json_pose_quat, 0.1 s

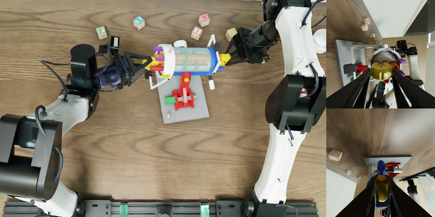R 442 -191 126, -11 53 -84, -98 -18 1, 22. L 402 57 165, 43 -87 -22, 2 -24 97, 45. Camera 40 33 856, 32 -3 -95, 0 -100 4
{"right": {"position": [0.442, -0.191, 0.126], "rotation": [0.176, -0.734, 0.617, 0.221], "gripper": 0.022}, "left": {"position": [0.402, 0.057, 0.165], "rotation": [0.600, 0.768, 0.146, 0.168], "gripper": 0.045}}

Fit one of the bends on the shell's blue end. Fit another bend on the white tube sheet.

{"right": {"position": [0.443, -0.188, 0.131], "rotation": [0.187, -0.735, 0.610, 0.229], "gripper": 0.000}, "left": {"rotation": [0.601, 0.768, 0.146, 0.169], "gripper": 0.000}}
